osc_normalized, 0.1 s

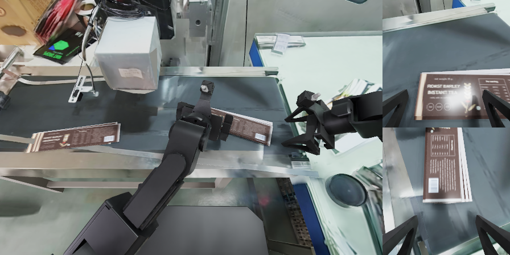R 442 -235 41, 21 54 -82, 93 -36 0, 78. L 503 -22 33, 74 -32 -59, -36 -93 6, 99. Base. Camera 219 26 445, 50 0 -86, 1 -100 0

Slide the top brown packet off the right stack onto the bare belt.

[0.000, 0.000, 0.000, 0.000, 0.000, 0.000, -0.57, 0.005, -0.001, -0.008, 0.000, 0.000, 0.000, -0.98, 0.000, 0.000, 0.000]
